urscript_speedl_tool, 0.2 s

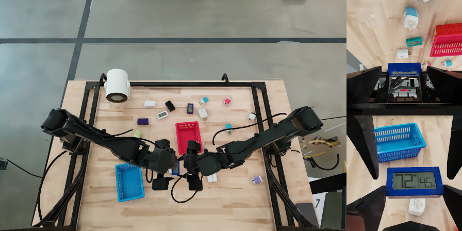R 28 878 184, -79 61 1, 1 0 100, 57. L -4 877 184, 59 80 -1, 2 -1 100, 79. Camera 1041, 0 90 43, 100 0 0

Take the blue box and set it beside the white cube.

speedl(in_tool([0.000, 0.000, 0.000, 0.00, 0.00, 0.00]), a=5) # right
rq_move(201) # right
speedl(in_tool([0.030, 0.002, -0.030, 0.01, 0.00, -0.01]), a=5) # left
rq_move(1) # left
